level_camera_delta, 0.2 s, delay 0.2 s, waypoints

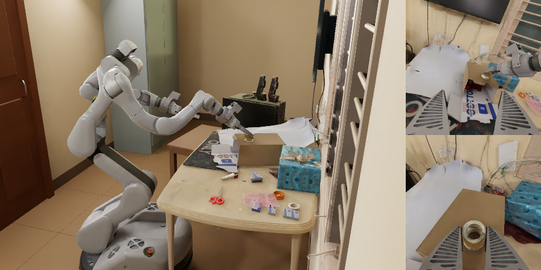R 264 713 1979, 71 64 29, 38 0 -92, 52. L -28 648 2096, 94 32 -11, -1 -30 -95, 119. Camera 894, 0 34 94, 100 0 0

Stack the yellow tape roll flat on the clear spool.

R500501499500500499517
